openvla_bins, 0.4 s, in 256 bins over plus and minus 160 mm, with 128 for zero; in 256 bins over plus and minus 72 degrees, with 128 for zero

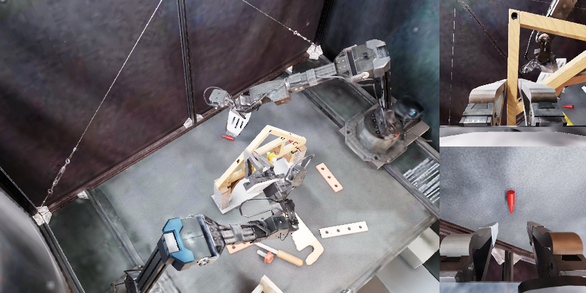R 35 -64 1371, -34 38 86, -35 80 -49, 34. L 82 18 1099, -40 -85 33, 67 -2 74, 13. Camera 1215, 0 -52 -86

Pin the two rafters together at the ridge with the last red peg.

128 132 135 128 128 128 147 128 128 128 128 128 128 0
